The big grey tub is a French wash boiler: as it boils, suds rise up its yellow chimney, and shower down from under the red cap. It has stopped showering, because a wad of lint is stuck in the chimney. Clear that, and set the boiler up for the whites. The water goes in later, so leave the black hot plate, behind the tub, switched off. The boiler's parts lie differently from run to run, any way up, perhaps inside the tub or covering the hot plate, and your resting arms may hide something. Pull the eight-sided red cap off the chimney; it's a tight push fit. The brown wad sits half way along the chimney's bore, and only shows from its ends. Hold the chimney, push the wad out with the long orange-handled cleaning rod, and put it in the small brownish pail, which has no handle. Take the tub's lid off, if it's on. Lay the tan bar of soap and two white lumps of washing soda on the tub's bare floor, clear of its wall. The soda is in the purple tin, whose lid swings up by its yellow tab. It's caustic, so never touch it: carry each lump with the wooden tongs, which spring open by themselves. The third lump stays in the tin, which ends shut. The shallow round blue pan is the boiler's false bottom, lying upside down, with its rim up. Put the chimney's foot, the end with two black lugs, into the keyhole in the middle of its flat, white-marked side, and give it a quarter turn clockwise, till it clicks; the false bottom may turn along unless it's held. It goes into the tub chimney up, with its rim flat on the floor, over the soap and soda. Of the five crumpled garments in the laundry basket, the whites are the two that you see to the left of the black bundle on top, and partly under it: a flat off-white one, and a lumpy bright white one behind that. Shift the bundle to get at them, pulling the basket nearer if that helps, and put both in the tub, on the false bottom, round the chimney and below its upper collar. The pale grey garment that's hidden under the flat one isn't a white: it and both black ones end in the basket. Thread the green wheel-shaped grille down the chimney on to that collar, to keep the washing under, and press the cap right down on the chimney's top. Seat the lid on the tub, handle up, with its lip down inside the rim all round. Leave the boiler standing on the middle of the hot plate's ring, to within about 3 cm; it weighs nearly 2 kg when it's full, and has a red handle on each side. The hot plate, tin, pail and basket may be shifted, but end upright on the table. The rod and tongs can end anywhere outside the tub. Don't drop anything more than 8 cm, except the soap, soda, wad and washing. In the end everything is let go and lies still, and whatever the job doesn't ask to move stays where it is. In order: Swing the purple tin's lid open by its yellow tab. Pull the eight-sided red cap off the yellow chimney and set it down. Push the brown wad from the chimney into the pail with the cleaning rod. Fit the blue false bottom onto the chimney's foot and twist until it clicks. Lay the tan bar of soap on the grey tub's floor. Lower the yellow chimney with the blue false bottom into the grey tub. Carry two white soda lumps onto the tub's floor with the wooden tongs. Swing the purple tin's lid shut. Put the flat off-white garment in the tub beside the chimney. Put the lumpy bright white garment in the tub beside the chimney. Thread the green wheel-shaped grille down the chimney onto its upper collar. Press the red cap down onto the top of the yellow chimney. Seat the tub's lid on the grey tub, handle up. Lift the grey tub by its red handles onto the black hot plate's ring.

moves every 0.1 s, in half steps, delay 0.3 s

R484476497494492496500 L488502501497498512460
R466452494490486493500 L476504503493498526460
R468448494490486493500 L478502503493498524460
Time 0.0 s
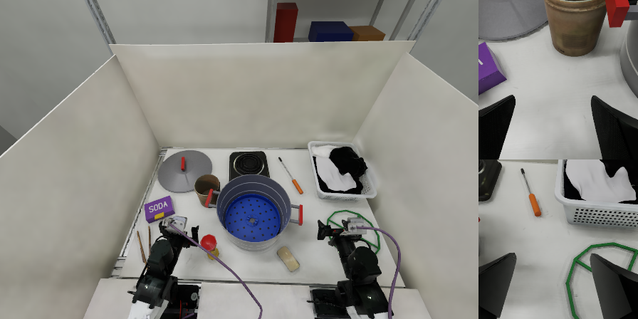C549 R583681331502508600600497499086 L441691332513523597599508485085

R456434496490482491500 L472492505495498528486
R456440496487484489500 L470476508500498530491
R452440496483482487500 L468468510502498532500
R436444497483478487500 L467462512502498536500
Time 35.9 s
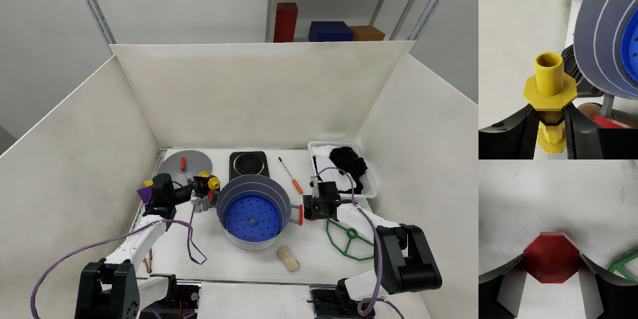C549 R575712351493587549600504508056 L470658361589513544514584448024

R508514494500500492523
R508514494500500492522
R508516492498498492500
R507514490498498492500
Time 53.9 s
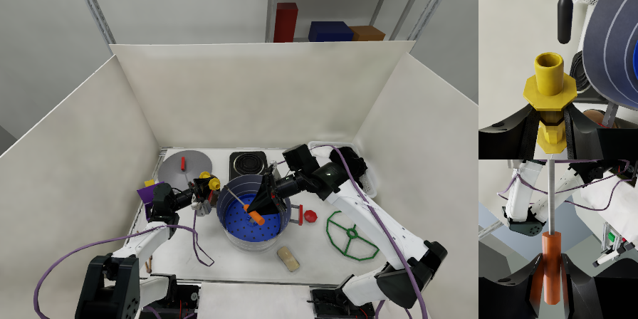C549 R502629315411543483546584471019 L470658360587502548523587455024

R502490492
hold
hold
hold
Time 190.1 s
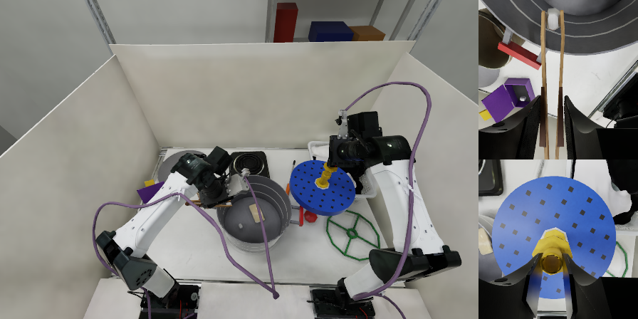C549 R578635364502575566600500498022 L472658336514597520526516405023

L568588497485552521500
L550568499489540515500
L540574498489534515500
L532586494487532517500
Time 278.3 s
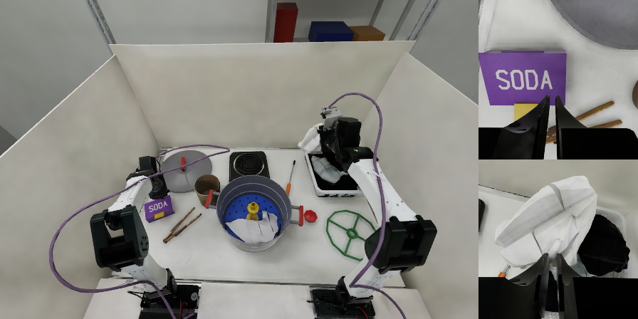C549 R580641401497540592596477513008 L406695366482589542592500540005

R433506437493450482493
R431510435491450482493
R431514433491450482493
R433516433491450480493
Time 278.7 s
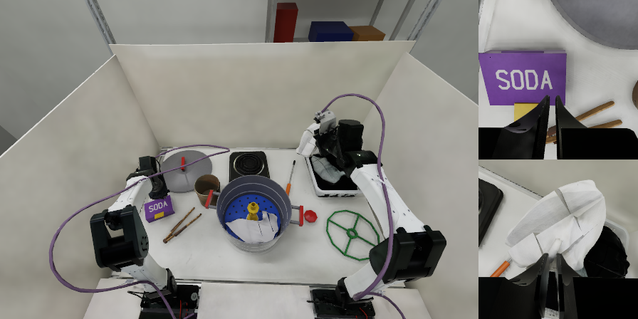C549 R573638394482540590590469531008 L406695366482589542592500540005

R434518431491450480493
R436518431491452480493
R434518429489450483493
R434520429489450483493
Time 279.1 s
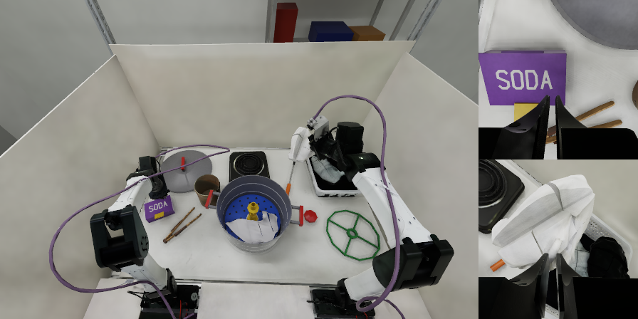C549 R565638388468543585579462549008 L406695366482589542592500540005

R434520427489450483493
R436514427491450482493
R436508427491450484493
R438502427493450484493
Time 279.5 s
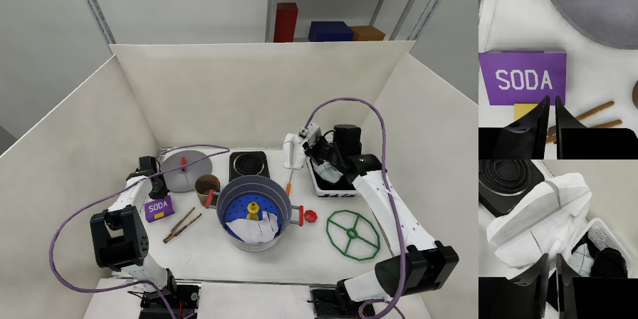C549 R558639381457549576564457564008 L406695366482589542592500540005

R440496427495450484493
R438498425495450486493
R440500423493450486493
R440502423493450486493
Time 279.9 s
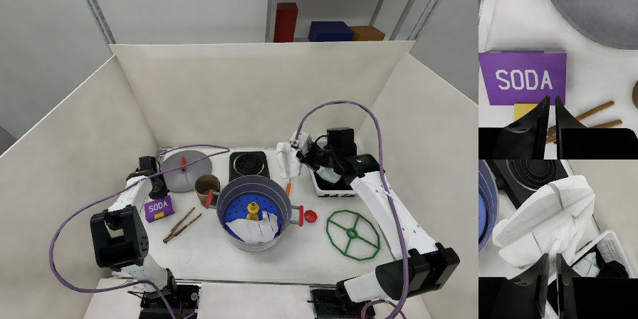C549 R551641374448555565547455576008 L406695366482589542592500540005

R442502423491450484493
R442506425491450484493
R442512425489450485493
R444522429485452485493
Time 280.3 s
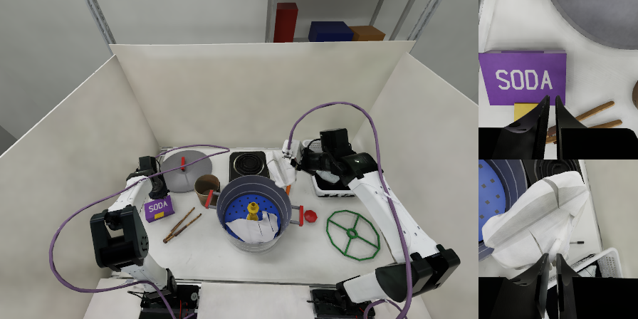C549 R543641366441560554527452583008 L406695366482589542592500540005

R449530433483456485493
R457532442483462487493
R465530448483468489493
R470526453484472491493
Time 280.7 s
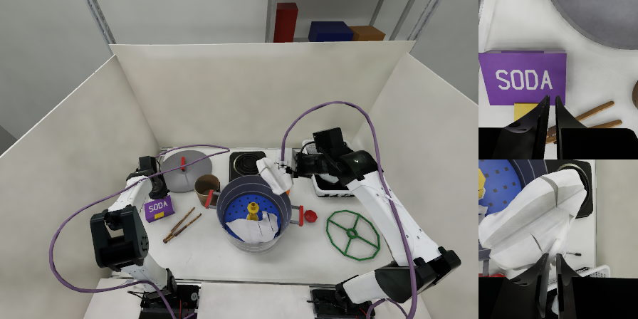C549 R536638359437564543506449586008 L406695366482589542592500540005

R472522457484476495493
R472522457484476495493
R476522461484480497493
R476520463486480497493
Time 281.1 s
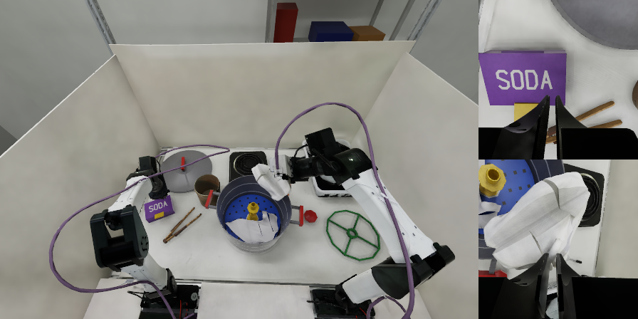C549 R532640354436569534493450587008 L406695366482589542592500540005

R476520463486480497493
R474518463486480497493
R478518467484484499493
R482518471484486499493
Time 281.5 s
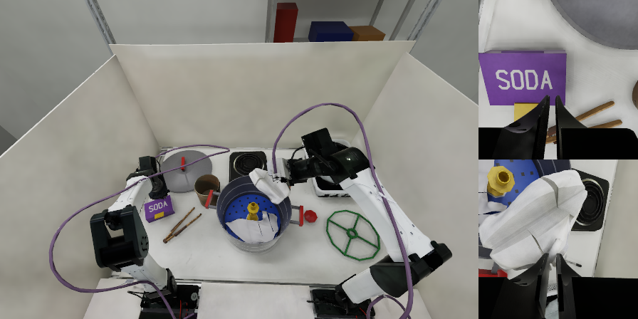C549 R531640352436571530487451586008 L406695366482589542592500540005

R487520473484490499493
R487518473486490501493
R487518475486490501493
R487518475486490501493
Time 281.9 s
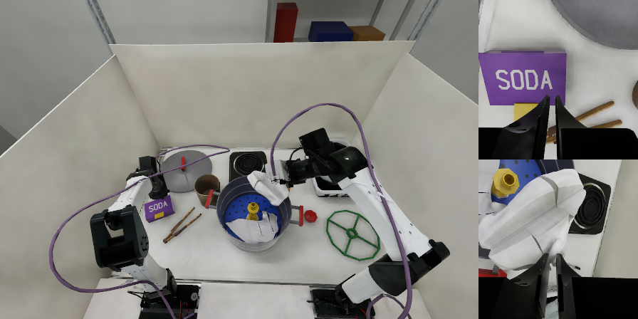C549 R529640351437572528483452586008 L406695366482589542592500540005

R487516477486492501493
R491514482490494501493
R495506490494496500493
R498500496
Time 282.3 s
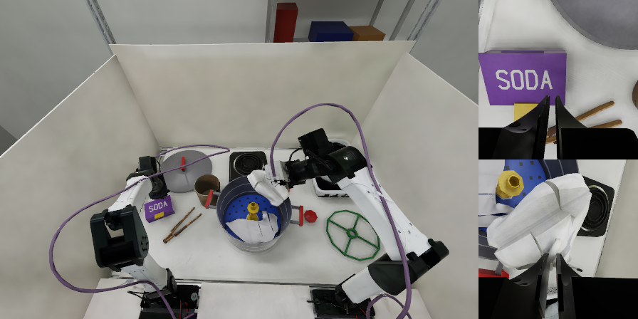C549 R529641350436573526482453586008 L406695366482589542592500540005

hold
hold
R500498504
R500498504
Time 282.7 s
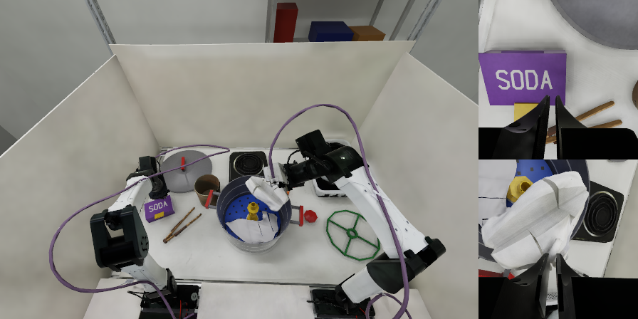C549 R528643347435574520479458588007 L406695366482589542592500540005

hold
hold
hold
hold
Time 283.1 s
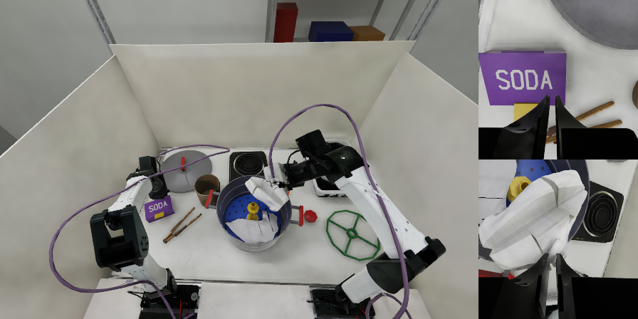C549 R527643347435574520479458588007 L406695366482589542592500540005

hold
hold
hold
hold
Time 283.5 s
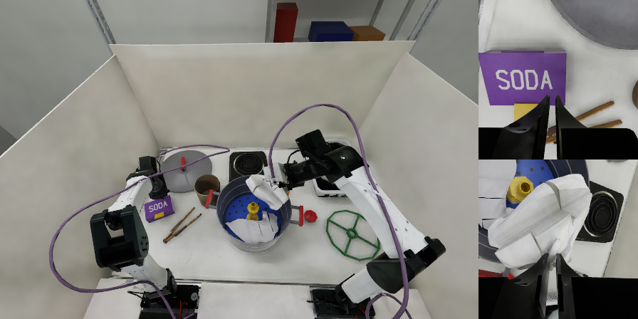C549 R527643348435574520479458588007 L406695366482589542592500540005

hold
hold
hold
hold
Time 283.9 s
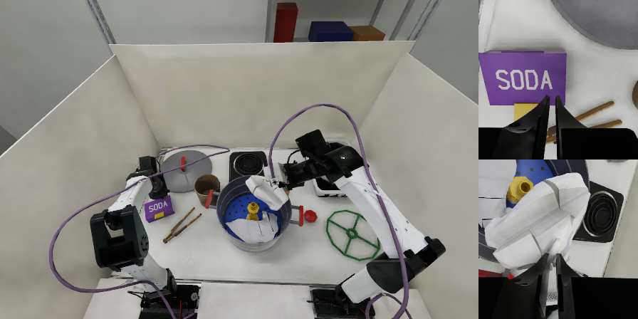C549 R527643348435574520479458588007 L406695366482589542592500540005

hold
hold
hold
hold
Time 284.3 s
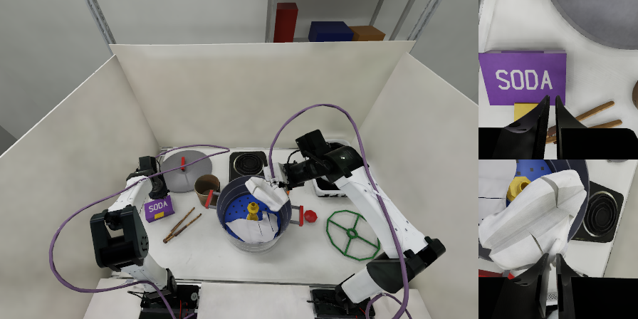C549 R527643348435574520479458588007 L406695366482589542592500540005

hold
hold
hold
hold
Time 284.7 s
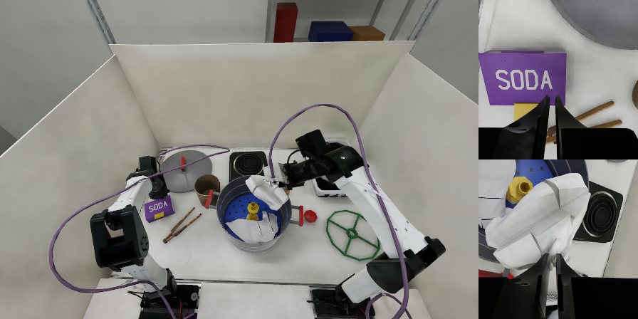C549 R527643348435573520479457588007 L406695366482589542592500540005

hold
hold
hold
hold
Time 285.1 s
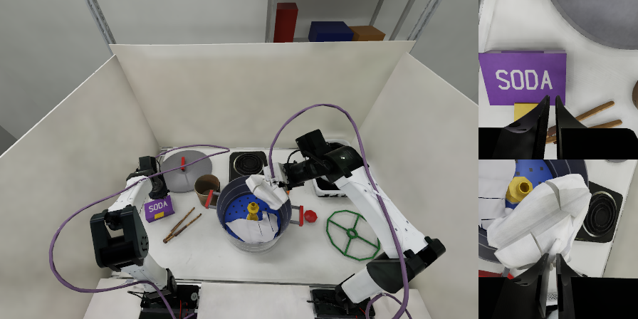C549 R527643348435573520479457588007 L406695366482589542592500540005

hold
hold
hold
hold
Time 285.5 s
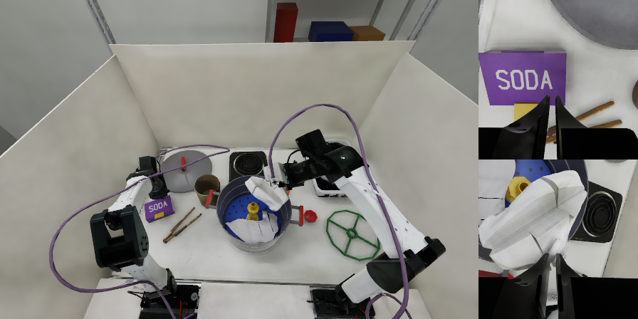C549 R527643348435573520479457588007 L406695366482589542592500540005

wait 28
R502508508
R505514518
R505522526
R504528532
R506532536
R504532532
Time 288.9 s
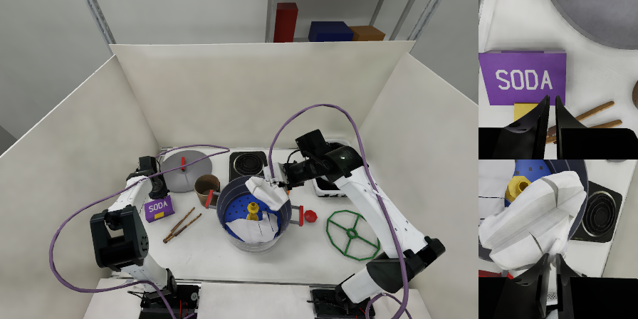C549 R527643348436574520479457588007 L406695366482589542592500539005

R501528522
R499526516
R497524514496496504494
R499524514496498504494
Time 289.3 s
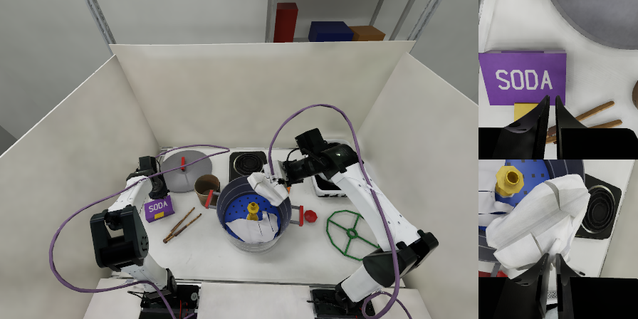C549 R529646354437574522479456588007 L406695366482589542592500539005

R499524512496498504494
R499526510494498504494
R499524510494496504494
R497524510494496504494
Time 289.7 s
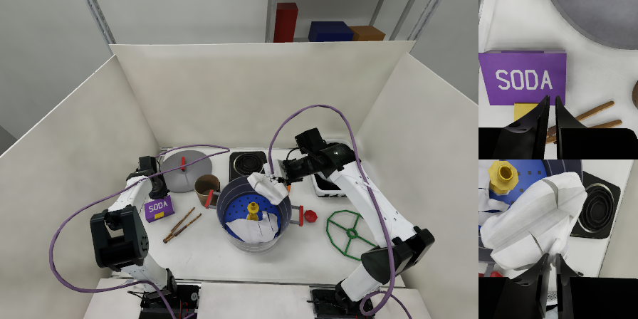C549 R529648356436574522479456587007 L406695366482589542592500539005

R496522506494496504494
R496516502
R496510498
R496510498
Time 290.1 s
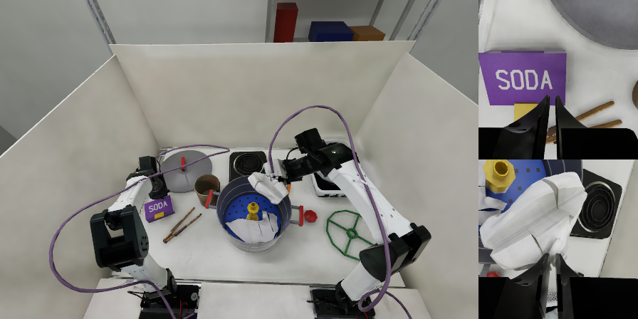C549 R530650358437574522479456588007 L406695366482589542592500539005

R496510496
R496510496
R498512496
R498510498
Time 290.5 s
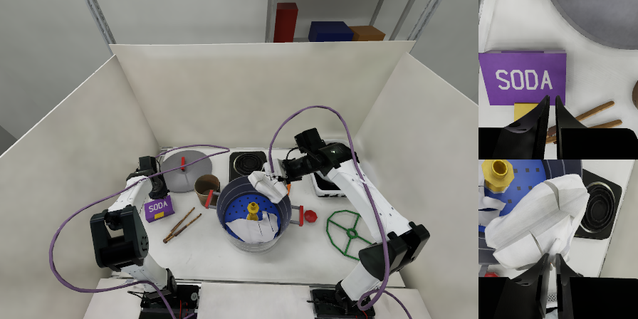C549 R530650358436574521479456587007 L406695366482589542592500539005

R498504498
hold
hold
hold
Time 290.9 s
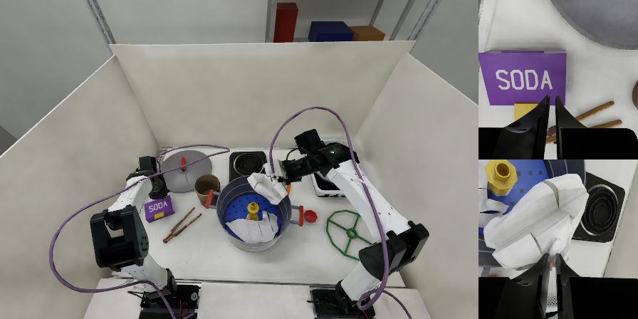C549 R529651358435573519479458588007 L406695366482589542592500539005

hold
hold
hold
hold
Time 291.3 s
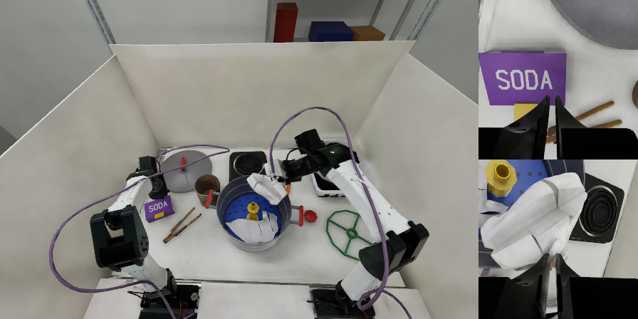C549 R529651358434573519479457588006 L406695366482589542592500539005

hold
hold
hold
hold
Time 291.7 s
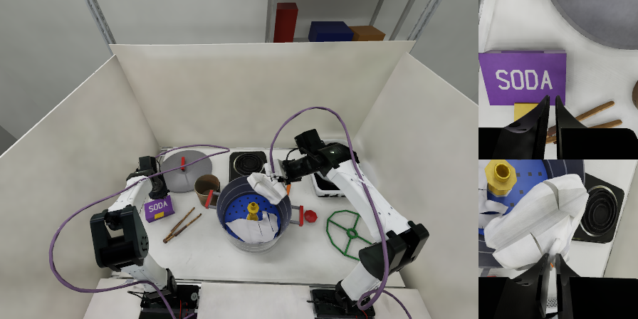C549 R529651358434573519479457588004 L406695366482589542592500539005

hold
hold
hold
hold
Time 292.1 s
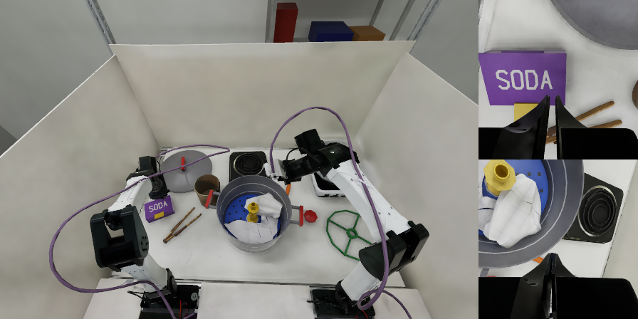C549 R529651358434573520479457588000 L406695366482589542592500539005

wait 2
R508500500500516500540
R514500499500530504540
R524498499500544506540
R530480502506554508524
R532468508512560509521
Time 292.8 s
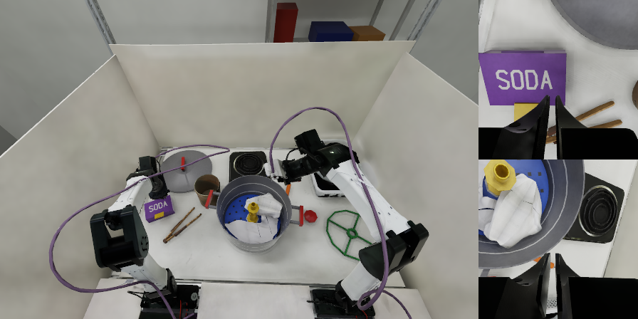C549 R529653358435573520480459589022 L406695366482589542592500539005

R533470512513562511512
R535478514511564511500
R539484518509564512500
R541486518511564511500
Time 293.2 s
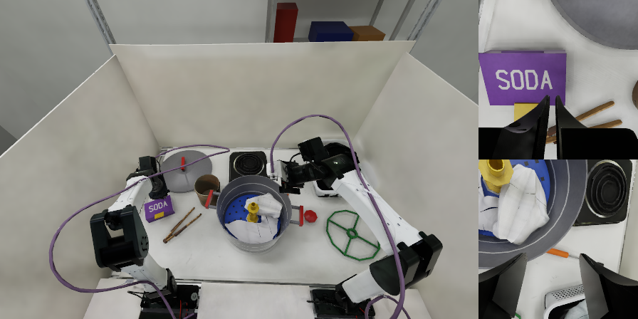C549 R534655356439573532501461592061 L406695366482589542592500539005

R543486516511564511500
R547484514513564513500
R547482514513566513500
R551484513515566513500
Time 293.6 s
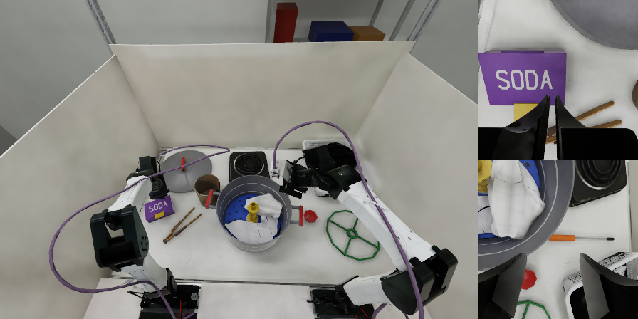C549 R540657356448572547526461588062 L406695366482589542592500539005

R551484515515566513500
R553488513515566515500
R555488513515566515500
R559490511517566515500
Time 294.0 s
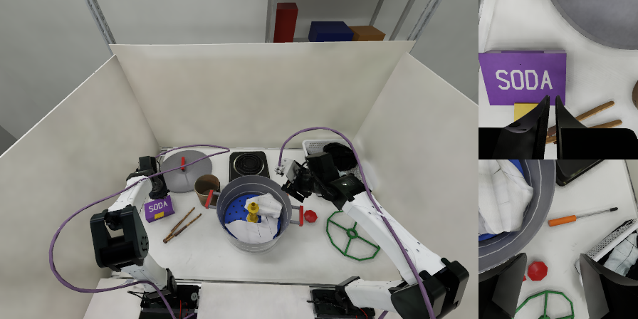C549 R547659355461570560550462578062 L406695366482589542592500539005

R561490511517566515500
R563490511519566515500
R567490513519568515500
R569492511519568515500
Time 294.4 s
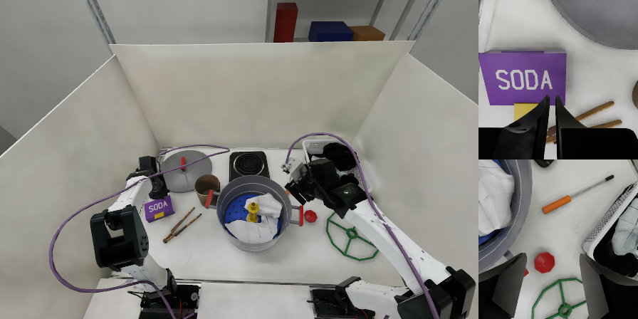C549 R553663355475569568570464561062 L406695366482589542592500539005

R571494508521570515500
R574496506521570513500
R574496504523570513500
R576494504523570513500
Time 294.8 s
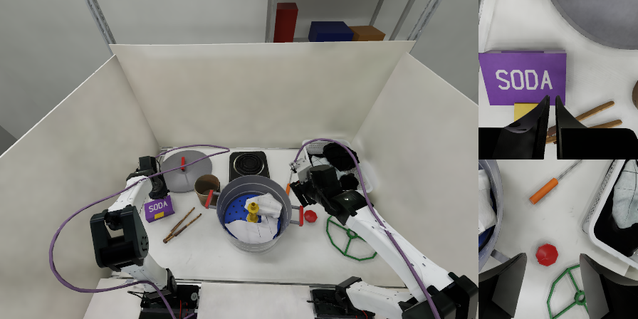C549 R559666354489567573583466544062 L406695366482589542592500539005

R576496502525570513500
R578498500525570511500
R576500496525570511500
R578500496525570511500
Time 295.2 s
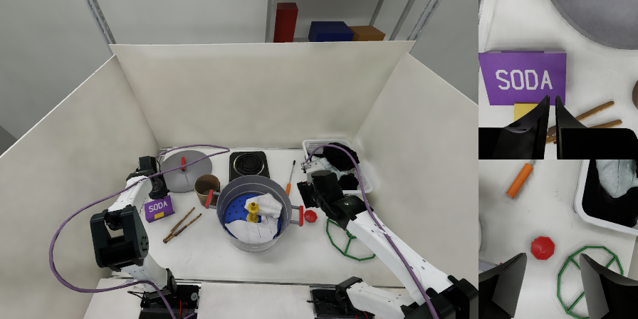C549 R569670352509565575594470515062 L406695366482589542592500539005

R578502494526570509500
R580504490526570507500
R579508488526570507500
R579510486526570505500
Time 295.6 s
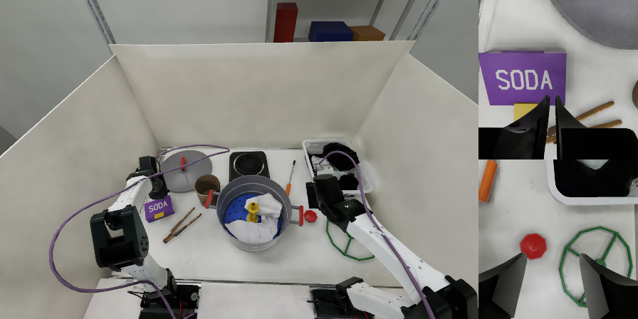C549 R578675350527564572596474488062 L406695366482589542592500539005

R579512486526570505500
R579516482526568503500
R579522480524568501500
R579528476522568501500
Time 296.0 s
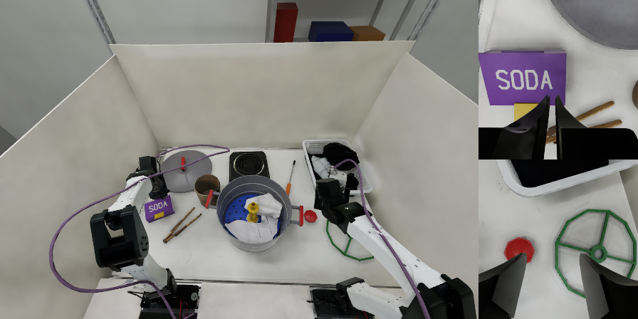C549 R587679347544562566589479460062 L406695366482589542592500539005

R579528476522568499500
R579530472522568499500
R578532468520568497500
R576536464520568497500
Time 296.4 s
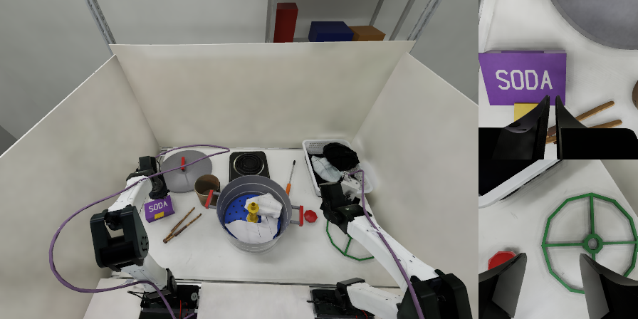C549 R597685344558561554575485436062 L406695366482589542592500539005

R572536462518566495500
R557522469514550493500
R550518467512544493500
R546516468510540492500
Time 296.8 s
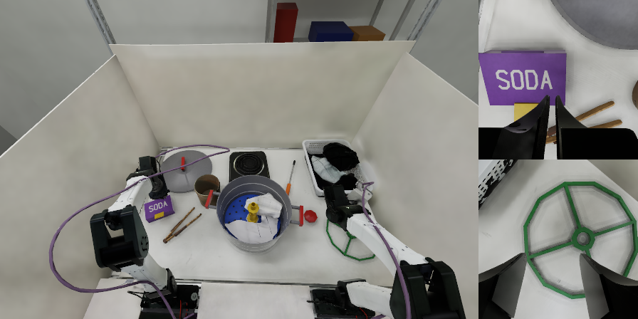C549 R606693340569561539554492416062 L406695366482589542592500539005

R548520464506540492500
R542518466503536490500
R538512468501530490500
R535506470501526488500
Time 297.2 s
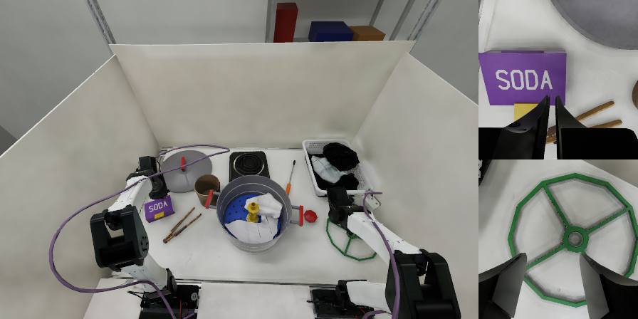C549 R611698337573562528538498407062 L406695366482589542592500539005

R533504470499524488500
R531504470497522488500
R530504468497522488500
R530504468497520488500
